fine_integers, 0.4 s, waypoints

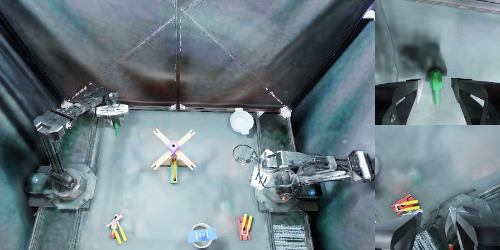R 1 -310 251, 0 14 -99, 86 -50 -7, 32. L 326 314 29, -13 -2 -99, 13 -99 0, 38. Camera -253 -18 1228, 43 -3 -90, 1 -100 3
138,-31018,25095,-26168,-15026,-1032,3203,32571,31441,2857,31205,1974,-2059,3771

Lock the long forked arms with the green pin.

122,-31016,25101,-26147,-15042,-1046,3309,32032,31577,1593,31236,2031,-2281,3830
